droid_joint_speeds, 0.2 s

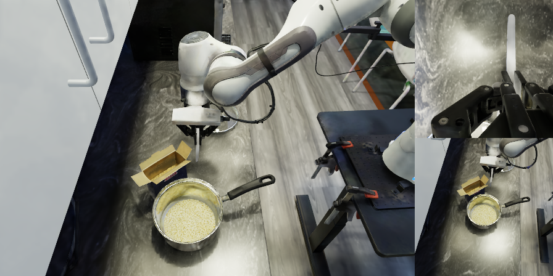R joints -7 39 0 -88 8 127 83, 701 -51 47, 0 14 -99, 100 -9 -1, 11. Camera 697 523 739, -3 -65 -76, -100 5 0

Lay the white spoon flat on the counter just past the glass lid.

[-0.04, 0.19, -0.08, 0.41, 0.05, -0.20, 0.11, 1.00]
